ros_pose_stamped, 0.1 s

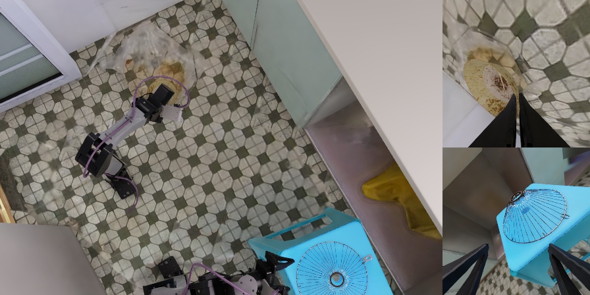R 337 -358 528, 87 -34 -36, -49 -69 -53, 89. L 269 376 98, 18 27 -94, -66 -68 -32, 3. Camera 232 -166 2000, 8 15 -99, 86 -50 0
right_pose: {position: {x: 0.3367, y: -0.3577, z: 0.5280}, orientation: {x: -0.726, y: 0.390, z: -0.562, w: 0.066}}
right_gripper: {position: 0.0889}
left_pose: {position: {x: 0.2687, y: 0.3761, z: 0.0976}, orientation: {x: -0.915, y: 0.368, z: -0.034, w: 0.163}}
left_gripper: {position: 0.0033}

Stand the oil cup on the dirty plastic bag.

right_pose: {position: {x: 0.3367, y: -0.3577, z: 0.5278}, orientation: {x: -0.727, y: 0.389, z: -0.562, w: 0.065}}
right_gripper: {position: 0.0895}
left_pose: {position: {x: 0.2916, y: 0.4039, z: 0.1125}, orientation: {x: -0.904, y: 0.382, z: -0.074, w: 0.180}}
left_gripper: {position: 0.0000}
